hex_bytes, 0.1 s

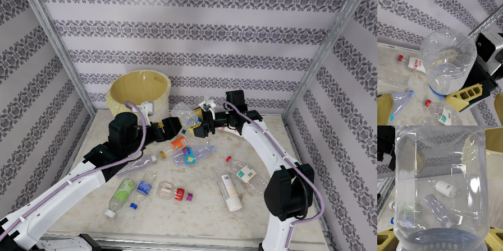R 15 545 475, -97 23 4, 7 12 99, 60. L -57 497 431, 67 24 70, 65 -65 -40, 92. Camera 848, 1 76 65, 100 -1 0

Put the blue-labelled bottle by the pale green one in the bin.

800800800800800800CC28428068A381F806812010
